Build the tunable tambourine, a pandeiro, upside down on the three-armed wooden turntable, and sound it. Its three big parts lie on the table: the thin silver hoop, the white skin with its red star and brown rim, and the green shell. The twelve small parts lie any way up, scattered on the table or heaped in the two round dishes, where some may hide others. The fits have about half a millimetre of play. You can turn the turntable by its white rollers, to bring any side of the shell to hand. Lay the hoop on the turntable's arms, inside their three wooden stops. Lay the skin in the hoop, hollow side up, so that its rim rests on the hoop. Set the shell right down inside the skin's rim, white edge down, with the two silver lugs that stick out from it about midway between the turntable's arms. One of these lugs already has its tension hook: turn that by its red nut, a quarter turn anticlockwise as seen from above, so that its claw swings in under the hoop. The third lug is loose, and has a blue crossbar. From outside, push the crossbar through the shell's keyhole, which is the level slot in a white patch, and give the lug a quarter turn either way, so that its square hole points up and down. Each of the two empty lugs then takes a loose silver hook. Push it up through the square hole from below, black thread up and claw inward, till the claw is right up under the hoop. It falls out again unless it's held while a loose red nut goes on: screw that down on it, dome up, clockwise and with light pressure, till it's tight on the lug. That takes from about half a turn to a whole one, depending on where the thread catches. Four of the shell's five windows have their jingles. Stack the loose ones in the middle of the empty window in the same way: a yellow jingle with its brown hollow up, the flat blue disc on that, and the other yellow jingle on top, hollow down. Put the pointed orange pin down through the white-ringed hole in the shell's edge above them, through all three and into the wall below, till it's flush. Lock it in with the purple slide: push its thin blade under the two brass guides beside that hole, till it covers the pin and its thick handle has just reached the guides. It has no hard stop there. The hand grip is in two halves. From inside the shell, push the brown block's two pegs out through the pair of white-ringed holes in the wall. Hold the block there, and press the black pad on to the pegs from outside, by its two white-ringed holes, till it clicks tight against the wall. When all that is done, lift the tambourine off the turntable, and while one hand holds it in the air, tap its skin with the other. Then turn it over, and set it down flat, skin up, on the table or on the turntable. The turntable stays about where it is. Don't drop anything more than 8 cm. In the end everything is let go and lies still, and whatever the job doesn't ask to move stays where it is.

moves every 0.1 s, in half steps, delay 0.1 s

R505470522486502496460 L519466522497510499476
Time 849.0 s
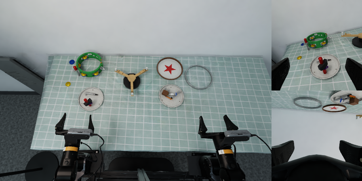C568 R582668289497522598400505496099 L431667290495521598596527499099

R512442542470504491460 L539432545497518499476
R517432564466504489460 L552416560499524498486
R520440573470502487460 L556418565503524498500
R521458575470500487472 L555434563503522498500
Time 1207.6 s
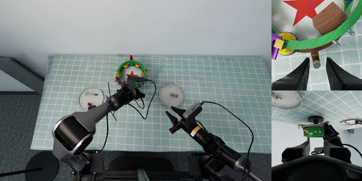C568 R536673298441541570423499436029 L491698329508591541598500483029

L499502498
hold
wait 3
L500498500500500500482
L500498500500500500482
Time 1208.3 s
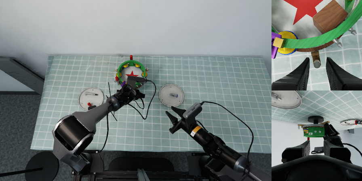C568 R536673298441541570423499436029 L491699329507591540598500483025

L500498500500500500490
hold
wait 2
L477498504502510499500
L456500506503520501500
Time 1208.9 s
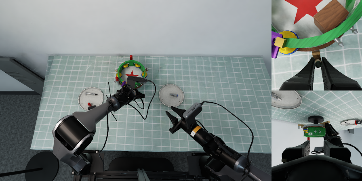C568 R536673298441541570423499436029 L490699328507591540598501482012

L441498512504530500500
L433496519506530499500
L434496525505532497500
L440494531507532496500
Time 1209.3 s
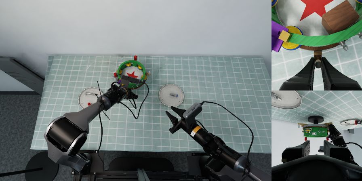C568 R536673298441541570423499436029 L481699330512591539595501468012

L443494538507532496500
L445492542508532498500
L449492549508530498500
L455494555508530498500
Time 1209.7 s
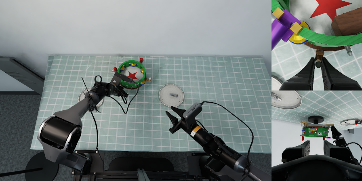C568 R536673298441541570423499436029 L472699335521590537587500451012

L472494541505520497500
L478494539505520497500
L481494540503516496500
L482494542503518498500
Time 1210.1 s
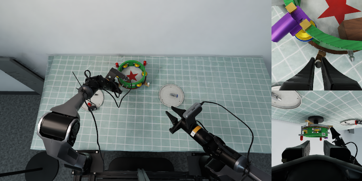C568 R536673298441541570423499436029 L467699341526590536580501440012

L487494535503512498500
L491494530503510498500
L494494526503508496500
L496494525503508496500
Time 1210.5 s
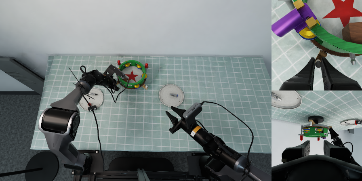C568 R536673298441541570423499436029 L465699345529590534574501433012

L497494527504508495500
L496494525504506495500
L496494525503506496500
L497494524503506496500
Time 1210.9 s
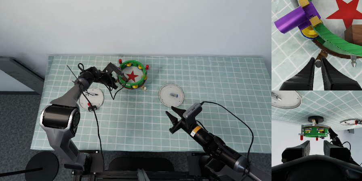C568 R536673298441541570423499436029 L464699348532589533571501430012

L499494519
L500494512
L500494509
L501494506
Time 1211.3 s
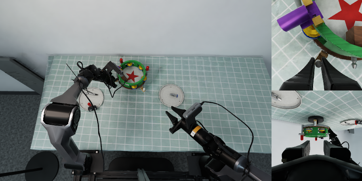C568 R536673298441541570423499436029 L464699350533589532569501428012

L501494506
L499494507
L501494506
L501494506
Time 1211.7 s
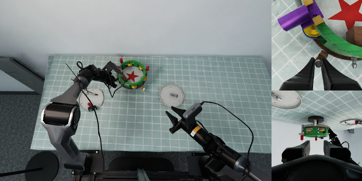C568 R536673298441541570423499436029 L464699350533589532569500428012

L500494504
L500496504
L501496502
hold
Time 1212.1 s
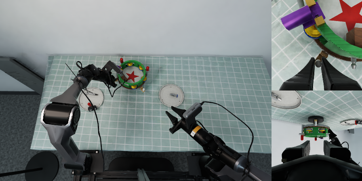C568 R536673298441541570423499436029 L464699351534588532570500428012

hold
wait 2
R529500511500512500500 L491484496501500502506
R557500521500524500500 L482468492501500502506
R571502525500530500500 L478460489
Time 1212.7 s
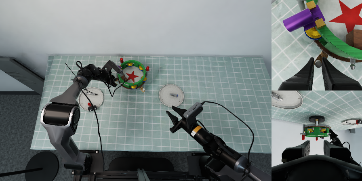C568 R538673299443540572421499438029 L464697351534588533570500428015

R575504525497532499500 L490442487498504501509
R578506525497532499500 L505430484497508499509
R578504525499532498500 L513422482497510499505
R580506524499530498500 L534430479499516498500
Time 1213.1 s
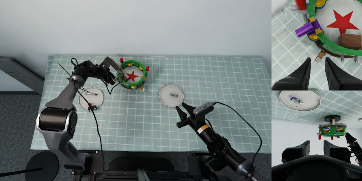C568 R550673304457540581411499454029 L463688351535587534568501426025

R579504523499530498500 L551442476499520498500
R577504524498530501500 L565450473498524497500
R576504522498530501500 L576462472498526497500
R577504524499530498500 L579470473498526497500
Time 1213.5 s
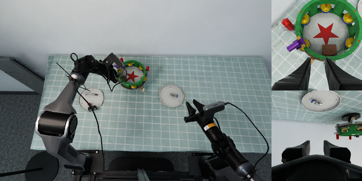C568 R563673308473540588404498471029 L471678348541586529559500419025

R575504525499530498500 L584476474500528496500
R576500526499530498500 L587484475499528494500
R577500528500532500500 L591494475499530494500
R577496533502532499500 L591502475497530495500
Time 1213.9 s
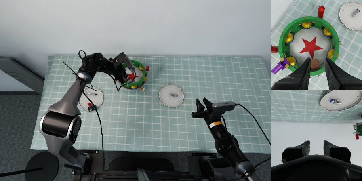C568 R576674311489541591401498489029 L485672345547585525547500412025

R550492525503522498500 L591508475497530495500
R528492517503512498500 L589512476497530495500
R510492510 L589514476499530494500
R505494509 L589518476499530494500
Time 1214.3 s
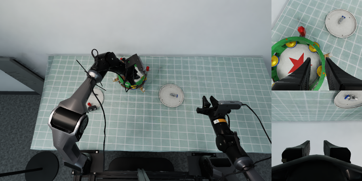C568 R584674314499540592400498500029 L500672342553583518532499405025

R504494507 L590520477499530494500
R504494507 L590520477497528495500
R503496505 L588526477497528495500
R500498504 L587528475497528495500
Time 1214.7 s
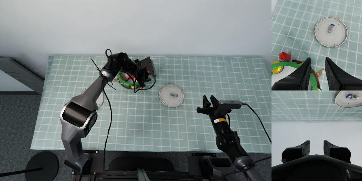C568 R584673315500540592400498501029 L514675340558581510517500401025

L585532476497528495500
L583536477500528496500
L583540477500528496500
L581542478500528496500
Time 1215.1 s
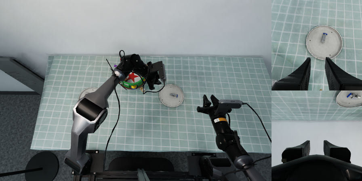C568 R584673315500539592400499501029 L528679337562579502502500400025

L577548478498526497500
L574554477498526497500
L570558477498524497500
L562566479498522497500
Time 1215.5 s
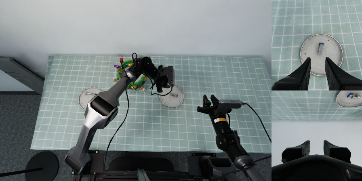C568 R584673315501539592400499501029 L541686335564577494489501401025

L551568481496518497500
L541566484496514497500
L532556487497512499500
L521546488497508499500
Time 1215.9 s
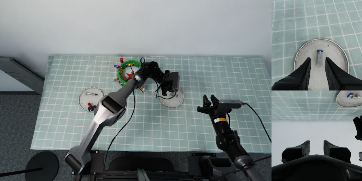C568 R584673315501539592400499501029 L549696333564576488480501402025

L513538490497506499500
L507534492
L506530494
L504528495
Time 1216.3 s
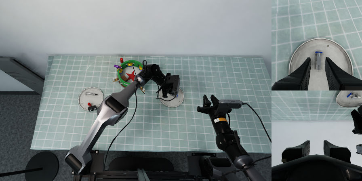C568 R584673315501539592400499501029 L551702332564576485477500403025

L504528495
L506528494
L505528493
L502526492
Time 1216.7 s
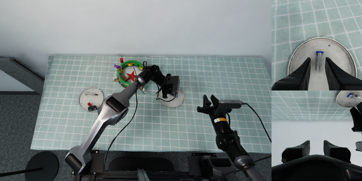C568 R584673315501539592400499501029 L552704333564575485476501403025

L501522493
L501518493
L501516493
L501514493
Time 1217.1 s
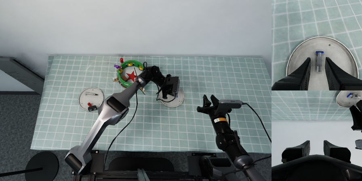C568 R584673315501539592400499501029 L552706332564575485476501403025

L501514493
L501512493
L500508496
L499504498
hold
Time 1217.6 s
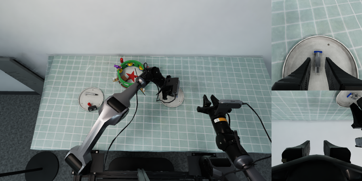C568 R584673315501539592400499501029 L552707332564575484476500403025

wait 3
L500508500500502500500
L500514500
L499518503
L499514503
L499512503
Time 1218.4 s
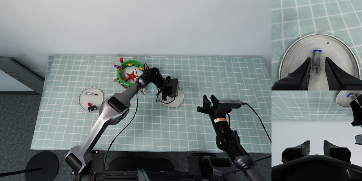C568 R584673315501539592400499501029 L552710331563576483475499403025

L500512504502500499500
L499510503
L499512503
L498510501
